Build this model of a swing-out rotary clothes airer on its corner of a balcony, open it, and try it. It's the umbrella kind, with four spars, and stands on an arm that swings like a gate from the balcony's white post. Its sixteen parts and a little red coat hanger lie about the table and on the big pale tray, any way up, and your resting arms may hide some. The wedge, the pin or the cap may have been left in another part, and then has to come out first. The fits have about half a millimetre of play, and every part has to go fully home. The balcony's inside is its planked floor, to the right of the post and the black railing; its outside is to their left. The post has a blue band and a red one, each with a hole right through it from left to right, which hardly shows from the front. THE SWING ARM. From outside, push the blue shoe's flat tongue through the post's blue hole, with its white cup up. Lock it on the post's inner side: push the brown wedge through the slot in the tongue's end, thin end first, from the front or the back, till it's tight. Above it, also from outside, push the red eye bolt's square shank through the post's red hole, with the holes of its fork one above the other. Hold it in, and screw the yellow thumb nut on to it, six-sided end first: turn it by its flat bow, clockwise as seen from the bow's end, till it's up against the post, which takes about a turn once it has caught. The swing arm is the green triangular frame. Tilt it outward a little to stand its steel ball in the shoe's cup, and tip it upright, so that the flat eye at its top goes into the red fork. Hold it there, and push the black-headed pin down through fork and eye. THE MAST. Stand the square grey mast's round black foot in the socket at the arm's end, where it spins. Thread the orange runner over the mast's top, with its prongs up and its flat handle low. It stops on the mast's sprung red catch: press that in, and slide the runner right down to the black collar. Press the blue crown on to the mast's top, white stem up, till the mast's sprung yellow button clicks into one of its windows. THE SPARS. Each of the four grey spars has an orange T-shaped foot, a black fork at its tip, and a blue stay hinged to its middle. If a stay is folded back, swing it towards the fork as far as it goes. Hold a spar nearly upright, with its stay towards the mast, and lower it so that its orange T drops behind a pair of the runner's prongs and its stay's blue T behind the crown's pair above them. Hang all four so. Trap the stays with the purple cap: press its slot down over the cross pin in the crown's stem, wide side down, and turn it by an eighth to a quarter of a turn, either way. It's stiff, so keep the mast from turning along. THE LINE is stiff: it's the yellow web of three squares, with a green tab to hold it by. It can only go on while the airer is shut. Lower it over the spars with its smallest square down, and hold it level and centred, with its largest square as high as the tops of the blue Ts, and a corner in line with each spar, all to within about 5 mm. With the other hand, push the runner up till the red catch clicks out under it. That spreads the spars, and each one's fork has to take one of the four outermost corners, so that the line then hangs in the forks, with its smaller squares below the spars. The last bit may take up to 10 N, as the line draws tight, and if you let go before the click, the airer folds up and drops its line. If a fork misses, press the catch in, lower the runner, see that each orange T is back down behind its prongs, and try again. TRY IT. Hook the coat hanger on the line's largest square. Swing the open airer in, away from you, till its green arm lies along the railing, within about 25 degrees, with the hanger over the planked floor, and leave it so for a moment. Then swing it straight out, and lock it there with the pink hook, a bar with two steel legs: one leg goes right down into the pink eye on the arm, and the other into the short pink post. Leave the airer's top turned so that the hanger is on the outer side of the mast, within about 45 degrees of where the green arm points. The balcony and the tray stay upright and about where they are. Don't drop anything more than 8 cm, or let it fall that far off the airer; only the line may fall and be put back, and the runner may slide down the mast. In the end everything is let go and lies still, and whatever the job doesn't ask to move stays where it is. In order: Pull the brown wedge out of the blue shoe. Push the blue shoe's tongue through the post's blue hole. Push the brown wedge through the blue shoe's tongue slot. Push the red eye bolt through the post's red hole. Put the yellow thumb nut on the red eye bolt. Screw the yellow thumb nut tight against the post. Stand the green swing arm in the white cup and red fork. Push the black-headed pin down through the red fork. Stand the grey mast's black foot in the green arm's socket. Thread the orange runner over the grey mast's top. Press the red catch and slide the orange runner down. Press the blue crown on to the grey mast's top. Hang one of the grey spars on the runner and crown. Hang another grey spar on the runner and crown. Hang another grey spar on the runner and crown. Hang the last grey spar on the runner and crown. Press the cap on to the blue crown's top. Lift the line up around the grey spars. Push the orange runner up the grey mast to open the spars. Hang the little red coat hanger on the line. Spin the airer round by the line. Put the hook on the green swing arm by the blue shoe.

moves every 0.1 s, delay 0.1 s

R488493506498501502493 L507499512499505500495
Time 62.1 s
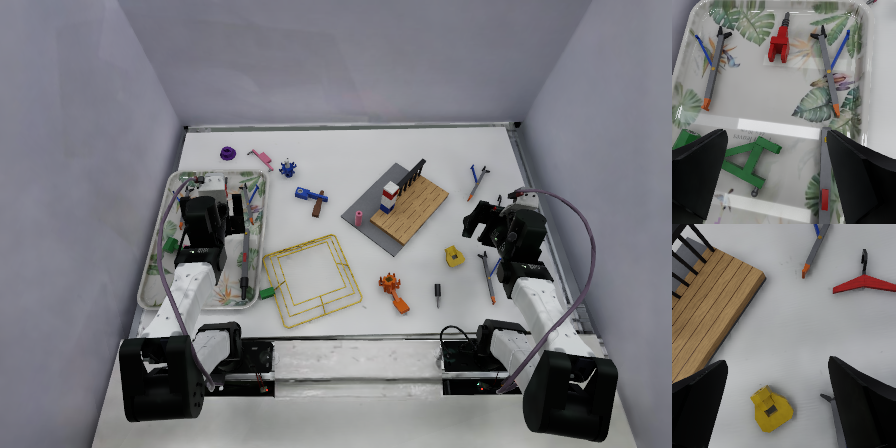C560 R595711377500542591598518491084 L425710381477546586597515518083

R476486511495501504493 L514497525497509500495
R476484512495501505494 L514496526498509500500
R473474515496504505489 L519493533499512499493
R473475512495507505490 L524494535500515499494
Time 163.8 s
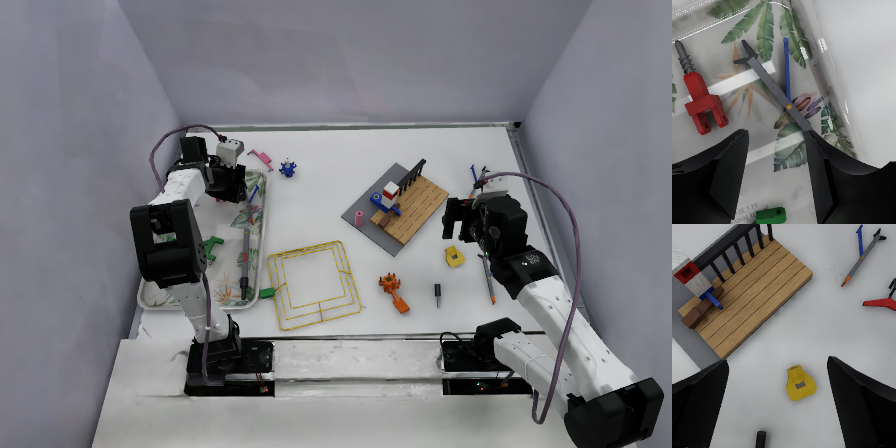C560 R576695371490545589599498512082 L430727408525578557594494466047

R481505499505485502500 L464504507509478506500
R481506498504486503500 L466503507508479506500
R480504499504487504500 L469502508508482505500
R480504500503488505500 L474501509507484505500
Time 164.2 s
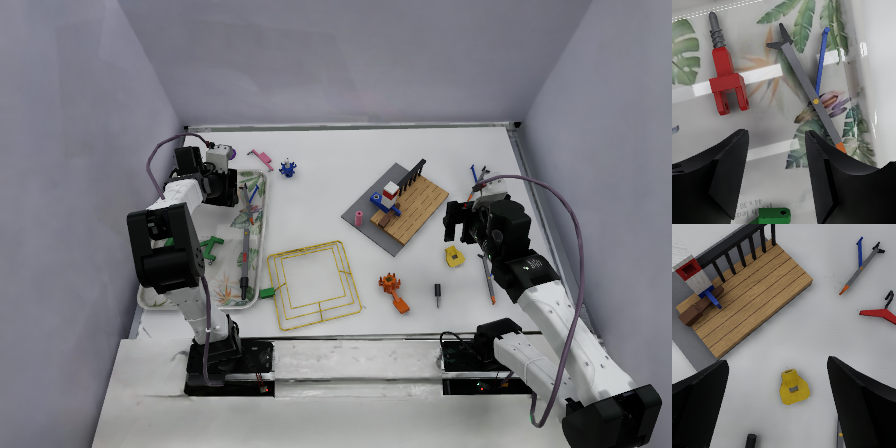C560 R576695371487543589598494517082 L424730406514577562598497481047

R480506499502489505500 L476500508507486505500
R480506499502489506500 L477499508506488505500
R480506499502489506500 L479499508506489505500
R482504499502490505500 L478499507506489505500
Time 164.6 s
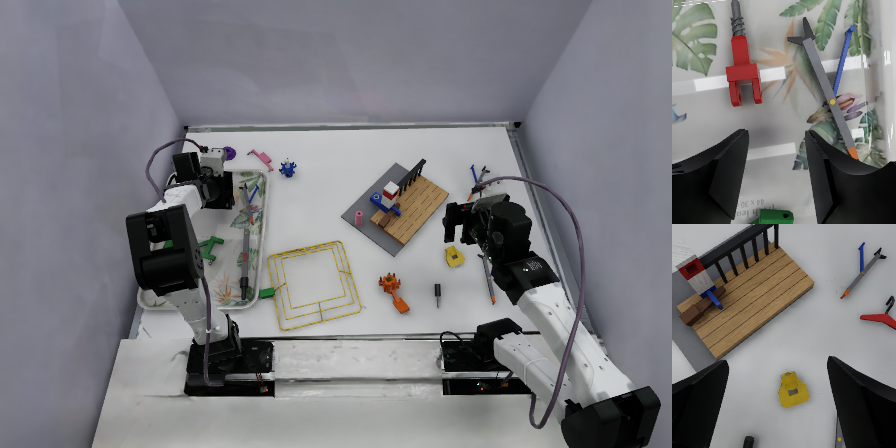C560 R576696371485542590598494520082 L420732405509576564599497490047

R485499500502492504500 L479500506506489505500
R489497500502494503500 L482498507505490505500
R493498500501496502500 L484496509505492505500
R497501499 L486494510505493505500
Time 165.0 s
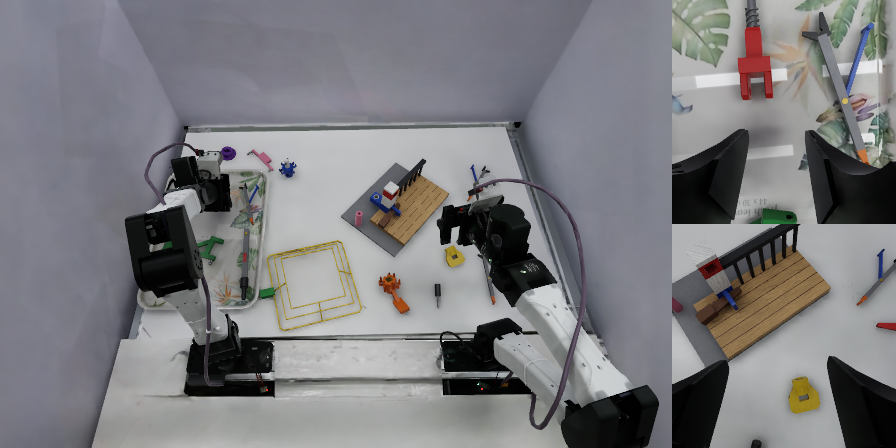C560 R572696371477539589596497526082 L418733404505576565600497495047

R500502499 L487495509505494505500
R501502499 L487495509504495505500
R502502499 L487495508504495505500
R502502499 L489496507503496504500
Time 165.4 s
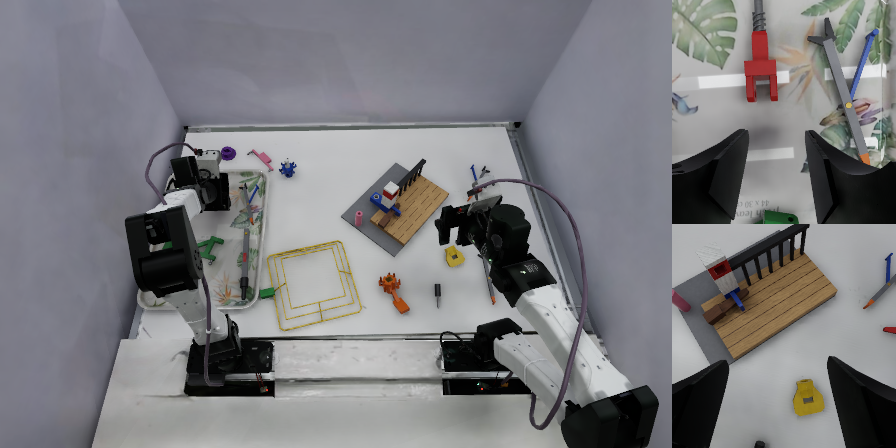C560 R571696371475539589596498528082 L417732405503575566600499497047

R502502499 L492497506503497503500
R502502499 L495498504502498501500
R502502499 L497500502
R502502499
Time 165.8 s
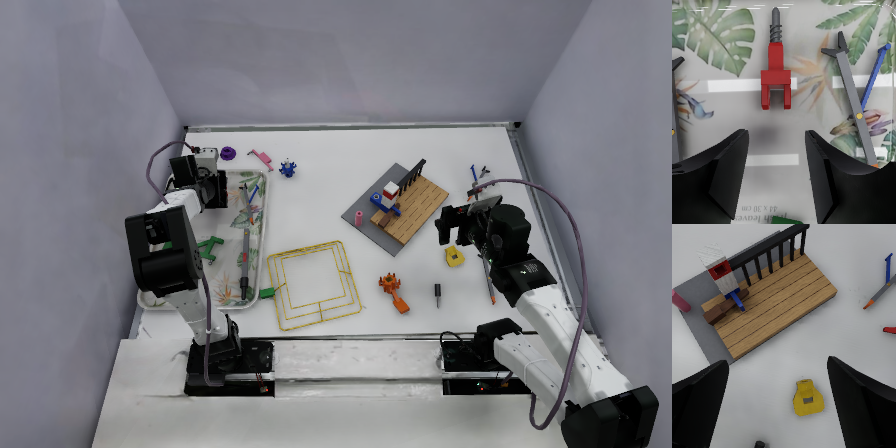C560 R571696371475538589596498528082 L415731407498573569600502500048

R501502499 L501502499
R501502499 L502502499
R501502499 L502502499
R501502499 L502502499
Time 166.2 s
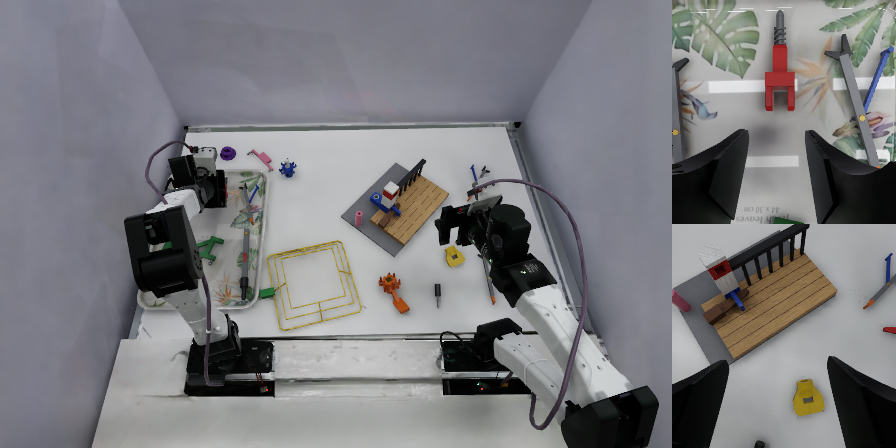C560 R571696371475539589596498528082 L414731407498572569600502501048

L502502499
L502502499
L502502499
L502502499
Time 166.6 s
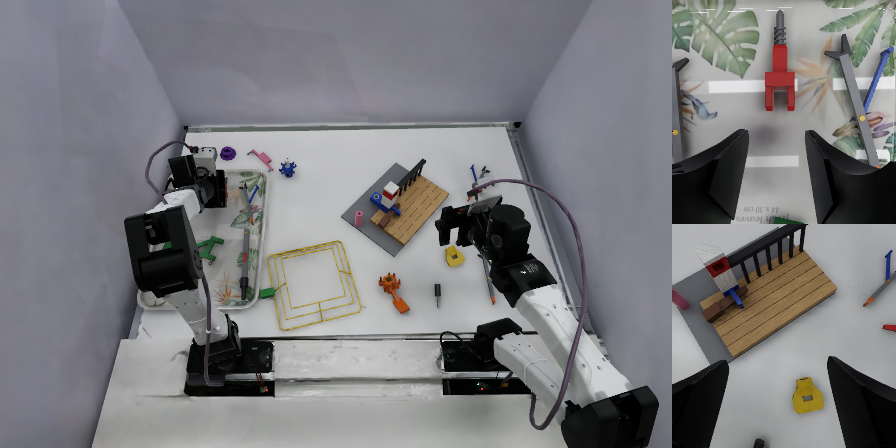C560 R571697370475540588596497528082 L414731407498572569600502501048

L502502499
L503510505
L504516509
L503517510
L501517513
L501511516501501500500
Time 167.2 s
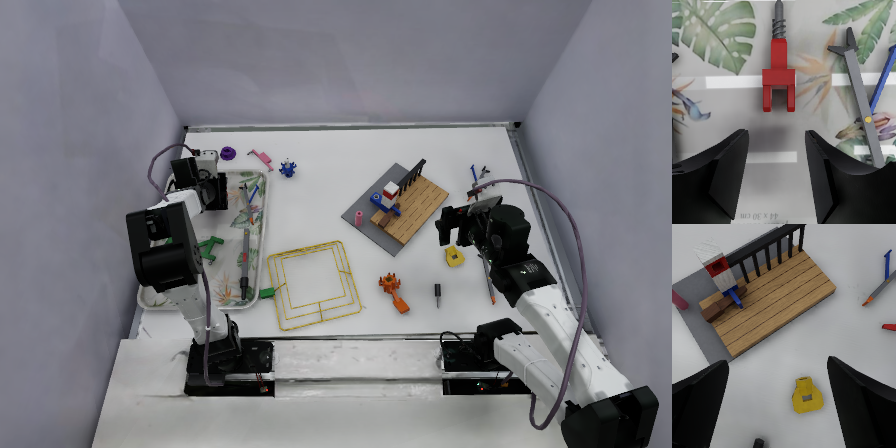C560 R571697370476540589596497528082 L414736407498574567600501501048

L501508519
L501505519
L502504517503501501500
L503503516503501501500
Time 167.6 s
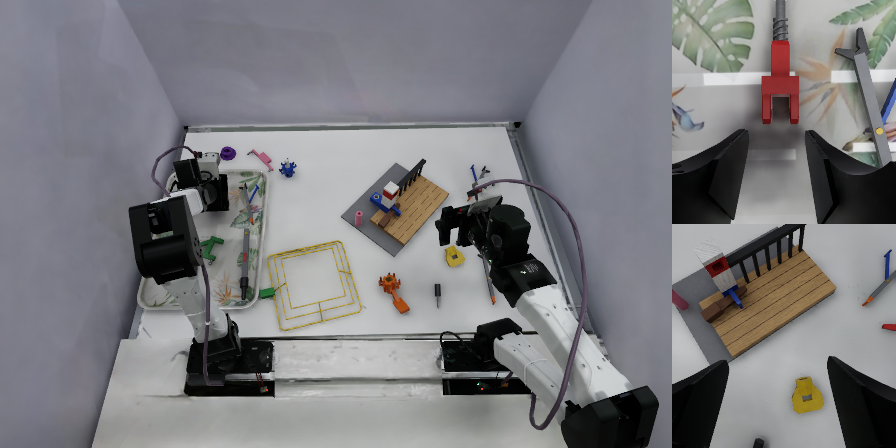C560 R571697370476540589596497528082 L414740409499575566600500501048

L503503517503501501500
L503504517503500501500
L502503516
L502501514503500501500
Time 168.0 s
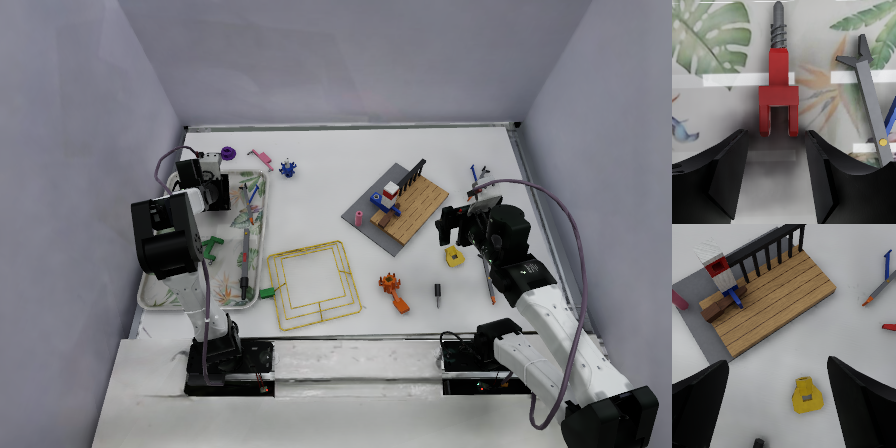C560 R571697370476540589596497528082 L414742411499575566600500501048

L501499511
L501499509
L501499509
L502499509
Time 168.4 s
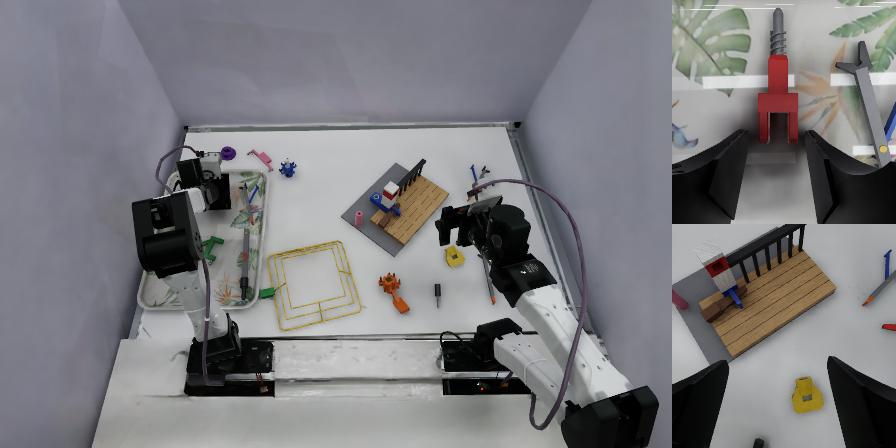C560 R571697370476540589596497528082 L414742412499574567600500501048

L501499508
L501500504
L499500502
hold
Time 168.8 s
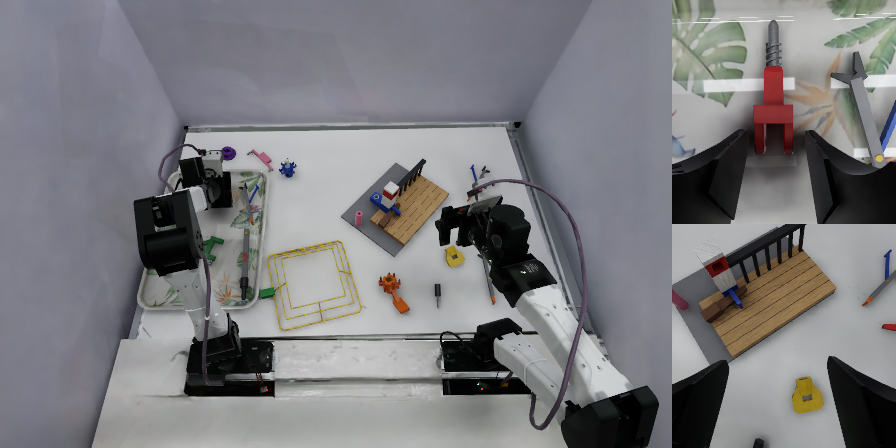C560 R571697370476540589596497528082 L415742414499574568600501500048

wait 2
L498499500
L496498500
L497498500
L497499500
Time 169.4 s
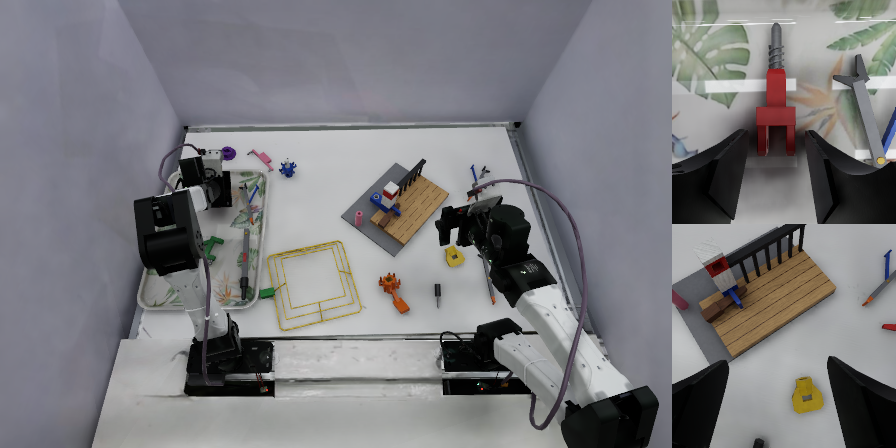C560 R571697370476540589596497528082 L414742414498573568600501501048

L497501498
L497501498
L498501498
L498501498
L498501498
L499501498
L500501498
L501501498
L501501498
L501501498
L501501498
hold
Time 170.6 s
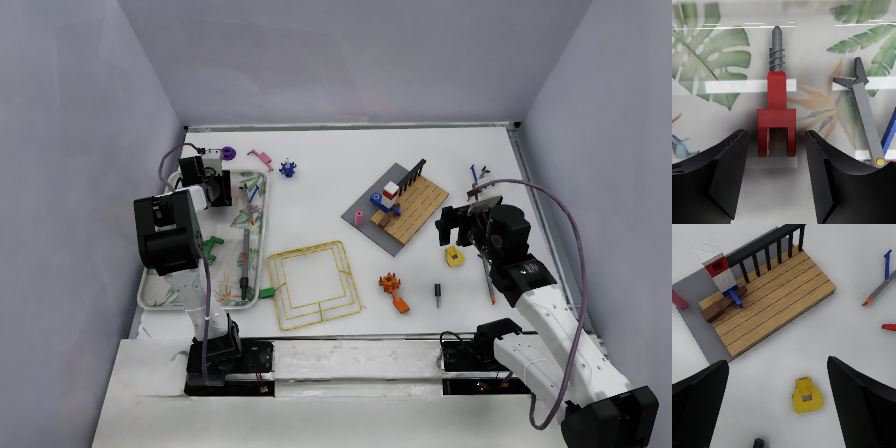C560 R571697370476540589596497528082 L414741414498573568600501501048

L500500499500500500460
L500500500500500501460
L500500500500500501463
L500500500500500500474
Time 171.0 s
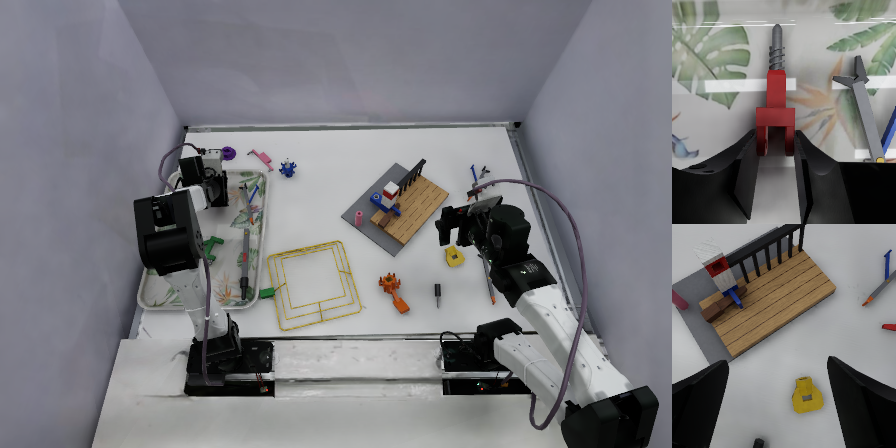C560 R571697370476540589596497528082 L414742414499573568600501501027

L500500500500500500474
L500500500500500500474
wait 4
L500480502502500501490
L500460504503501501490
L508454504505506502490
L516449505508512502490
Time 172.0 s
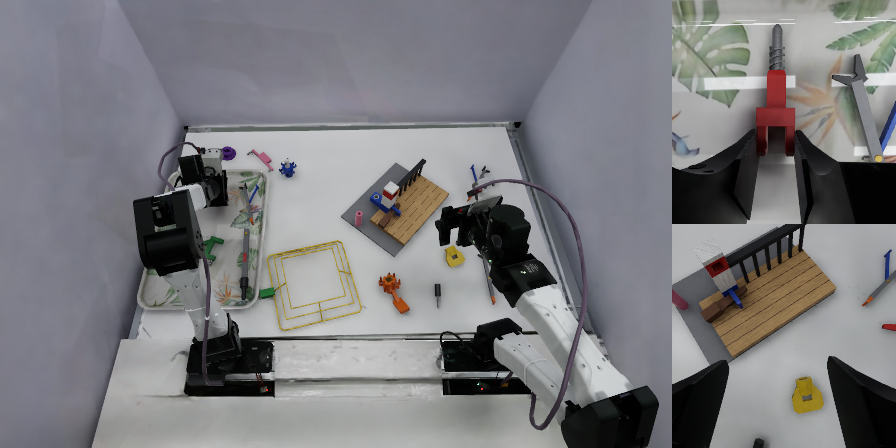C560 R571697370476540589596497528082 L414740414499574567600501501027

L525459507511518503490
L533473508511523503490
L539480509512526503490
L541481508514527504490
